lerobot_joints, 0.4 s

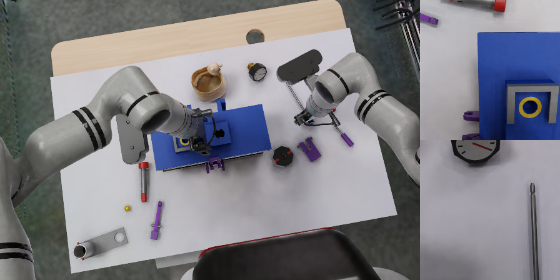R joints 44 108 -127 -39 48 61 7, 344 -251 12, 3 -8 -100, 32 -94 9, 13. L joints -67 -96 149 72 -82 -56 207, 320 18 147, 1 -26 -97, 100 1 1, 57. Camera 155 35 984, 18 -3 -98, -17 -98 0
{"right_j1.pos": 44.4, "right_j2.pos": 108.1, "right_j3.pos": -126.7, "right_j4.pos": -38.9, "right_j5.pos": 48.4, "right_j6.pos": 61.2, "right_j7.pos": 6.8, "right_grip.pos": 20, "left_j1.pos": -67.3, "left_j2.pos": -96.0, "left_j3.pos": 149.2, "left_j4.pos": 71.8, "left_j5.pos": -81.8, "left_j6.pos": -56.0, "left_j7.pos": 206.8, "left_grip.pos": 89}

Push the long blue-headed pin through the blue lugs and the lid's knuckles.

{"right_j1.pos": 43.4, "right_j2.pos": 106.0, "right_j3.pos": -127.5, "right_j4.pos": -45.4, "right_j5.pos": 47.9, "right_j6.pos": 64.0, "right_j7.pos": 7.6, "right_grip.pos": 0, "left_j1.pos": -66.5, "left_j2.pos": -94.9, "left_j3.pos": 147.4, "left_j4.pos": 71.8, "left_j5.pos": -84.0, "left_j6.pos": -57.0, "left_j7.pos": 201.1, "left_grip.pos": 98}
